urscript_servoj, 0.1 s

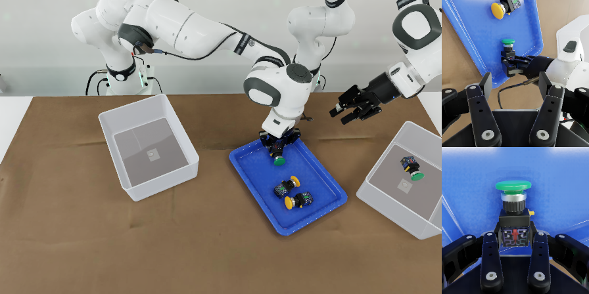R joints 35 51 28 -65 -23 111 59, 455 202 24, 0 0 -100, 8 -100 0, 39. L joints -5 -12 12 -127 -40 107 19, 488 347 226, 5 -64 -77, 7 -77 64, 61. Camera 1035 -26 874, -57 3 -82, 3 100 2
servoj([0.6089, 0.8861, 0.4840, -1.1344, -0.4025, 1.9385, 1.0238]) # right
rq_move(142) # right
servoj([-0.0936, -0.2120, 0.2059, -2.2155, -0.6905, 1.8631, 0.3375]) # left
rq_move(76) # left

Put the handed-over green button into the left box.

servoj([0.5947, 0.8445, 0.5039, -1.1338, -0.3891, 1.9025, 1.0085]) # right
rq_move(255) # right
rq_move(75) # left
